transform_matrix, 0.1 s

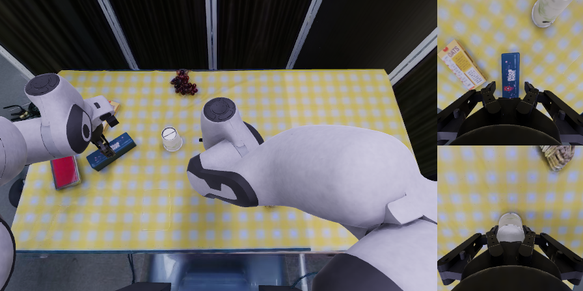R 471 -4 57, 0 0 -100, -100 -1 0, 58. L 511 370 79, 0 1 -100, -77 -64 -1, 70. Camera 197 -3 835, 39 0 -92, 2 -100 1
right matrix: 0.010 -1.000 -0.003 0.471 -1.000 -0.010 -0.005 -0.004 0.005 0.003 -1.000 0.057; gripper: 0.058
left matrix: 0.636 -0.772 0.002 0.511 -0.772 -0.636 0.007 0.370 -0.004 -0.006 -1.000 0.079; gripper: 0.070

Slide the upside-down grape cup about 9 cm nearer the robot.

right matrix: 0.001 -1.000 -0.004 0.417 -1.000 -0.001 0.003 -0.008 -0.003 0.004 -1.000 0.061
left matrix: 0.636 -0.772 0.001 0.511 -0.772 -0.636 0.006 0.370 -0.005 -0.004 -1.000 0.079
